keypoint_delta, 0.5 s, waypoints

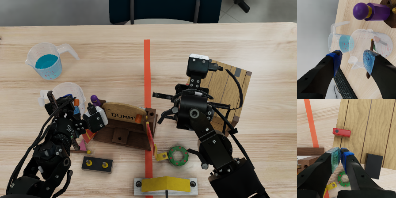R 101 681 331, 10 82 57, 98 0 -18, 0. L -189 711 325, -1 52 85, 25 83 -50, 31. Camera 865, 0 90 43, 100 0 0

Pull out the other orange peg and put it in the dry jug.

R500499500499500500499500500 L538515443522476519534460511
